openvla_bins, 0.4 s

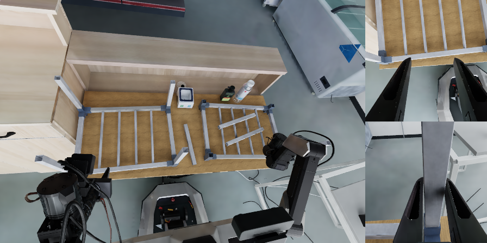R 609 161 907, 96 8 26, 4 91 -40, 20. L -237 138 480, -12 -35 93, 99 7 16, 44. Camera 947, 18 -41 -89

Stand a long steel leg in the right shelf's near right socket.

128 128 127 129 128 129 106 128 128 128 128 128 128 105
